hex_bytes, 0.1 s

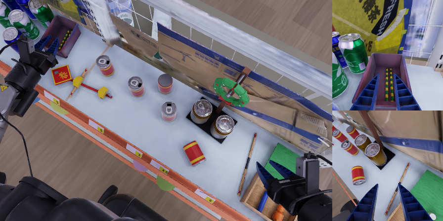R 279 689 47, -28 71 65, 96 25 14, 40. L -422 780 513, 32 19 93, 95 -1 -33, 27. Camera 843, 0 96 29, 100 0 0

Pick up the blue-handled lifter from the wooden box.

7BA8278307707C48AF9B7800800800800800800BAD
